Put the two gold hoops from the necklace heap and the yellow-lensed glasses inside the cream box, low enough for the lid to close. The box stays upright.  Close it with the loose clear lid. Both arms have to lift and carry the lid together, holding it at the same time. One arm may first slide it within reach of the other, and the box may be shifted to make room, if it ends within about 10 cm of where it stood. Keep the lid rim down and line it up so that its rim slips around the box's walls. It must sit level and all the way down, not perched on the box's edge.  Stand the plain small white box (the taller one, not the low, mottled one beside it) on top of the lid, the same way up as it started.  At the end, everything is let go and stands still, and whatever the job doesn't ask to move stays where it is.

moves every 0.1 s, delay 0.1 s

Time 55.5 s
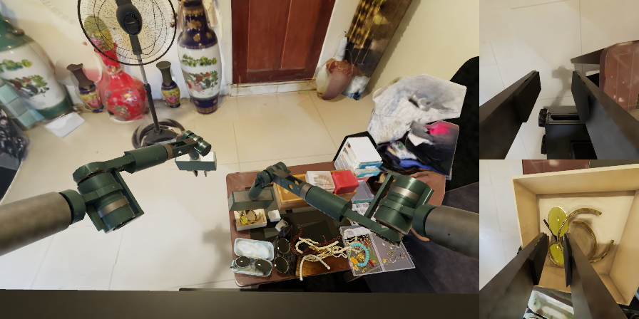C552 R504722349480598508597519517018e577616291 L458713389500598518600500500035e428598308 E500552

R500493500
R500492500500500500540
R500491501500500500540
R500485501500500500521
R500479500
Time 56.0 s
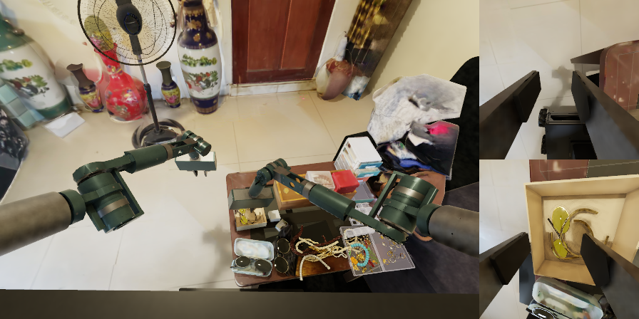C552 R504717348480598507597519517059e580616292 L458713389500598518600500500035e428598308 E500552

R500483501
R501489501
R501495500
hold
hold
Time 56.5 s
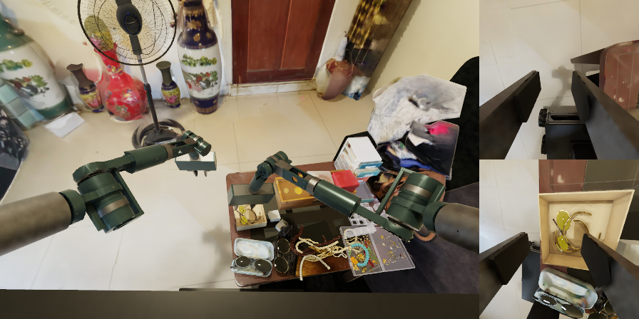C552 R504711348480598508597519517060e584616293 L458713389500598518600500500035e428598308 E500552

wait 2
R502502505502501500500e501501500
R509507519509502498500e504503499
R518511534516502496500e507505497
R522510544522501496500e511507496
R521506548526499497500e514508495
